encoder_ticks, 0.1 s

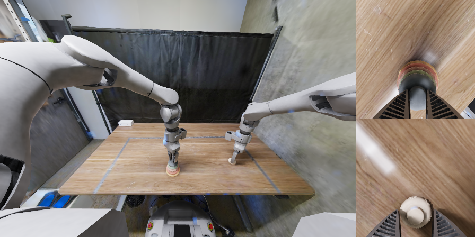R joints 37 -46 -143 -81 72 -46 31, 371 -373 35, -1 0 -100, 75 -66 0, 48. L joints -43 18 130 -95 -137 56 21, 298 62 106, 0 0 -100, -75 -66 0, 24. Base. Camera -117 29 643, 87 0 -49, 1 -100 1
2474,1529,417,1121,2869,1522,2402,48,1559,2252,3528,971,484,2681,2285,24,0,0,2048

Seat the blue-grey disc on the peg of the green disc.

2474,1529,417,1121,2870,1523,2402,47,1559,2252,3528,971,484,2680,2285,19,0,0,2048
